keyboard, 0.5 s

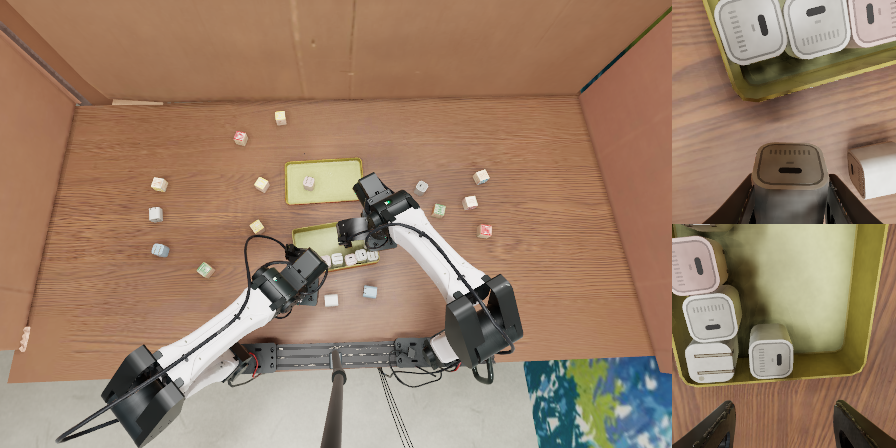R 100 838 229, -5 99 9, -16 -10 98, 49. L -79 864 93, 12 99 12, 99 -11 -9, 29. Camera 932, 0 96 29, 100 0 0

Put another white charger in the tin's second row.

R> d41 r14 w44 k2 e11 j1 z11 L> a2 r14 w12 k1 e12 j3 x10
